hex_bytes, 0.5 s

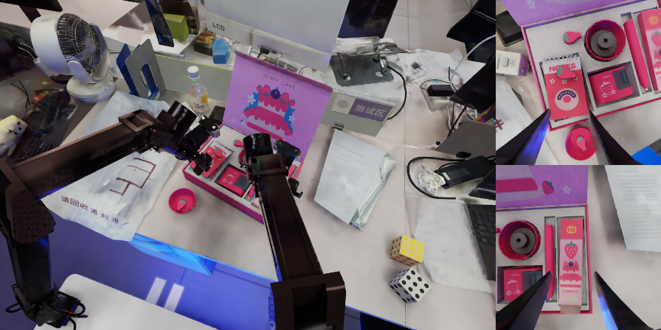R 75 638 337, 26 88 39, 83 0 -56, 59. L -140 639 416, 32 90 28, 66 -1 -75, 52. Camera 756, 0 85 52, 100 0 0

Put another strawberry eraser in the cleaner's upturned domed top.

80080080080080080056592E79288C76785495B645
